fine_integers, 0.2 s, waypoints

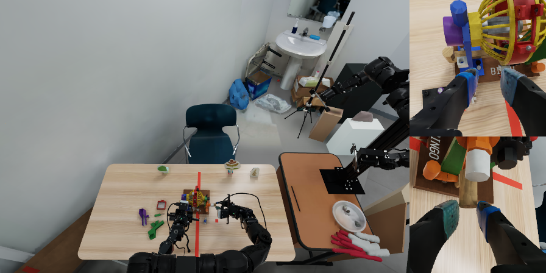R 350 -128 97, 45 74 -50, 76 -4 64, 15. L 313 38 154, 77 -14 -63, -18 -98 1, 22. Camera -68 -62 1273, 62 0 -78, -1 -100 -1
35044,-12842,9692,-15792,-21125,-15246,1515,31347,3823,15417,27480,-2368,13128,2204

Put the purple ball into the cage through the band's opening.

35008,-12813,9709,-15642,-21100,-15308,0,30073,8547,10559,27727,-2569,12977,2322
